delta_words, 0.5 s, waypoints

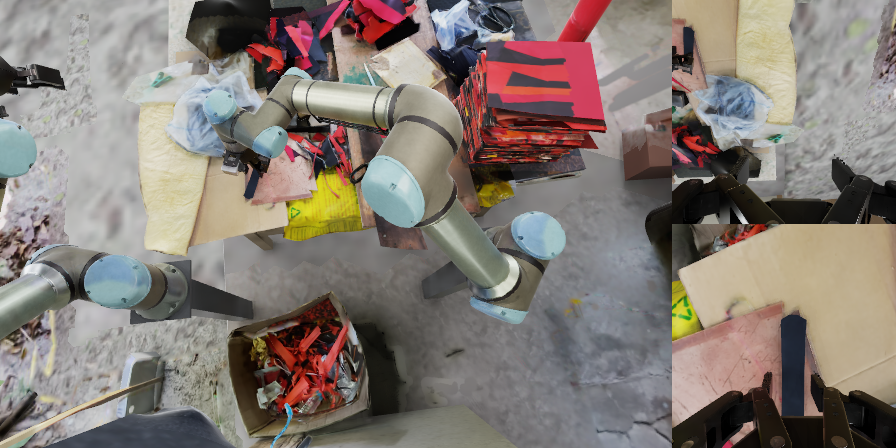R -264 1037 473, 2 100 -6, -97 3 23, 45. L -602 629 473, -7 89 45, -99 -2 -13, 87. Camera 1043, -1 96 28, 100 1 0

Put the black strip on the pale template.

R left 6 down 27 tipaway 0 close 1
